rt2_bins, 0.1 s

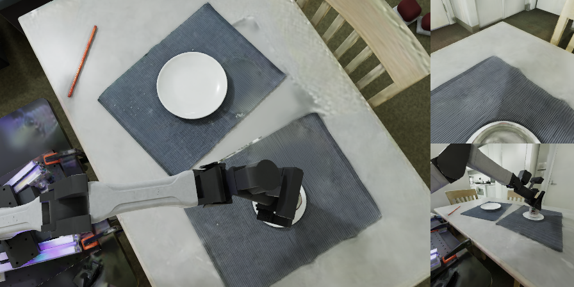R 619 -290 75, 62 -62 -48, -71 -71 1, 74. Camera 469 -217 836, 9 18 -98, 86 -50 -1

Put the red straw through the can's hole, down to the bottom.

0 128 129 132 127 125 127 2
